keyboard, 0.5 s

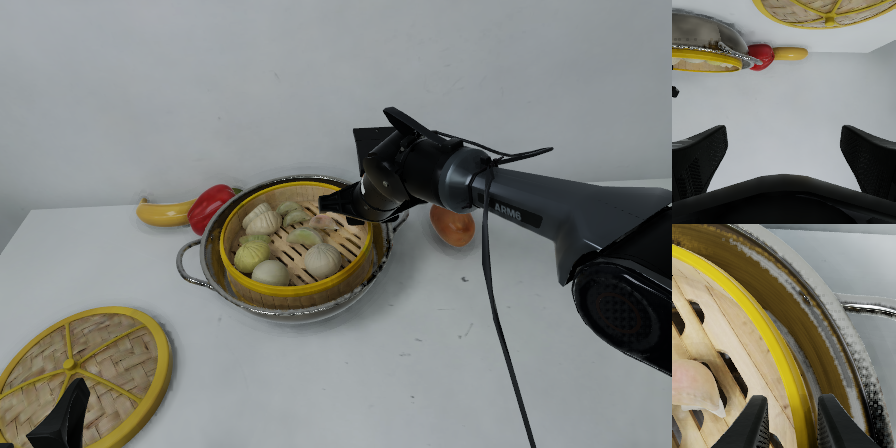R 9 471 506, -19 82 54, 98 11 16, 20. L -293 361 178, -4 24 97, -100 1 -4, 96. Camera 551, -5 70 72, 100 7 0

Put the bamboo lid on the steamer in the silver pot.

R> d1 r52 s3 L> a5 f4 w10 k10 j5 x13
